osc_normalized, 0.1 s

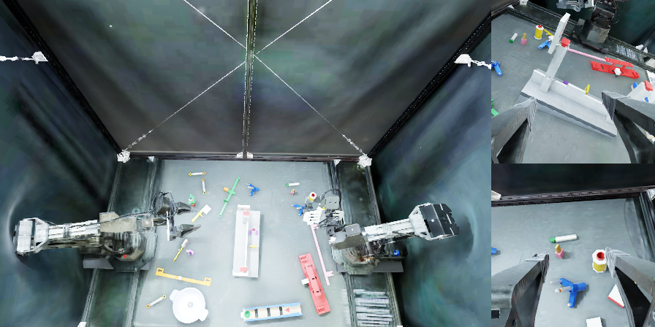R 166 -278 174, 88 11 -47, 6 -99 -11, 53. L 64 176 227, 18 -96 -23, -91 -25 33, 63. Camera -219 19 1244, 45 -2 -89, 1 -100 2

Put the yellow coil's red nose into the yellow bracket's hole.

[-0.001, -0.015, -0.095, -0.017, 0.006, -0.006, -0.64, 0.000, 0.000, 0.000, 0.000, 0.000, 0.000, -0.98]
